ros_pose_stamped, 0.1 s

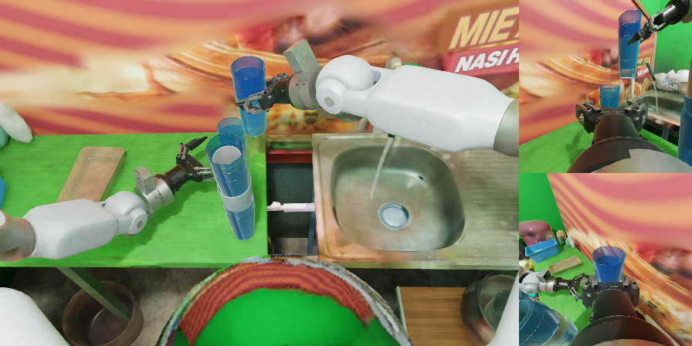R 661 85 296, 54 62 -56, 76 -65 0, 72. L 651 173 124, 74 -67 -9, -67 -74 0, 101. Camera -7 -1 936, 57 7 -82, 3 -100 -6
right_pose: {position: {x: 0.6612, y: 0.0853, z: 0.2960}, orientation: {x: -0.804, y: -0.368, z: -0.425, w: 0.194}}
right_gripper: {position: 0.0716}
left_pose: {position: {x: 0.6507, y: 0.1734, z: 0.1237}, orientation: {x: 0.688, y: -0.264, z: 0.631, w: 0.243}}
left_gripper: {position: 0.1012}

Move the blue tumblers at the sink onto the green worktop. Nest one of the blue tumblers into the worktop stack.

right_pose: {position: {x: 0.6660, y: 0.0970, z: 0.2958}, orientation: {x: -0.801, y: -0.370, z: -0.426, w: 0.198}}
right_gripper: {position: 0.0548}
left_pose: {position: {x: 0.6395, y: 0.1824, z: 0.1286}, orientation: {x: 0.687, y: -0.264, z: 0.631, w: 0.244}}
left_gripper: {position: 0.1018}
